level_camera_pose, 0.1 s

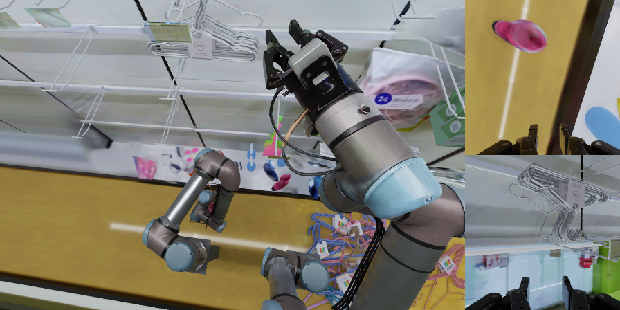R 65 275 337, -38 0 92, -92 -1 -38, 41. L -193 1563 308, 22 96 15, -11 -13 99, 28. Camera 1883, -7 92 38, 100 8 0
R516569334462500592408499462041 L452891327522596515489487599028

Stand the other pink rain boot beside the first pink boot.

R516569334462500592408499462040 L463878332514598513477490597034
